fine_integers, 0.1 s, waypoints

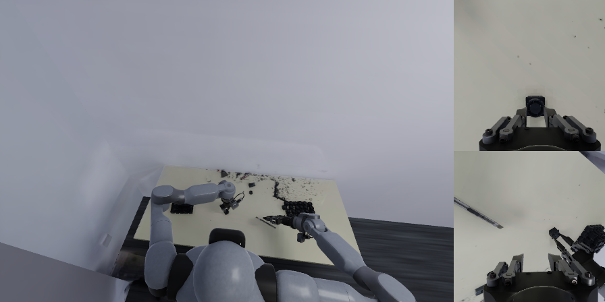R 382 -236 151, 32 70 -64, -45 71 54, 39. L 449 16 35, 0 0 -100, -65 76 -1, 25. Camera -71 4 1266, 65 4 -76, 9 -99 3
38230,-23585,15107,-4357,24373,9522,3939,44897,1573,3492,-10891,29440,-72,2536

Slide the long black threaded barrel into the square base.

38206,-23574,15140,-4457,24386,9516,4034,45129,1772,3364,-10864,29258,-26,1817
